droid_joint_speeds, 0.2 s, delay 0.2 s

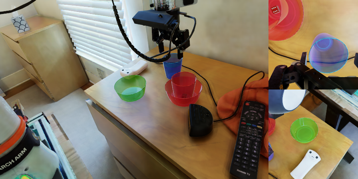R joints 3 16 0 -127 0 145 0, 556 32 100, 1 -1 -100, -5 100 -1, 86. Camera 124 -399 431, 39 69 -61, 78 -60 -17

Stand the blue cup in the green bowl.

[0.00, 0.00, 0.00, 0.00, 0.00, 0.01, 0.00, 0.02]
